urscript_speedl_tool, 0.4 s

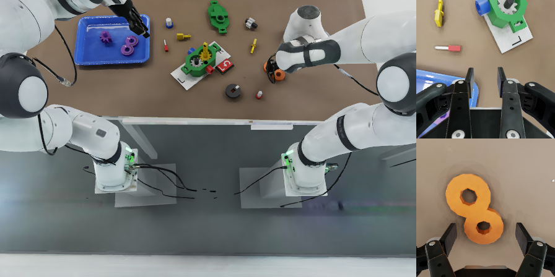R 325 978 630, 0 100 1, 95 0 32, 83. L -231 809 693, 42 91 -6, 25 -18 -95, 33. Camera 1001, 1 95 31, 100 -1 0

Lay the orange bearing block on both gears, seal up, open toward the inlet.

speedl(in_tool([0.001, 0.000, 0.007, 0.00, 0.00, 0.00]), a=5) # right
rq_move(14) # right
speedl(in_tool([0.000, 0.000, 0.000, 0.00, 0.00, 0.00]), a=5) # left
rq_move(160) # left
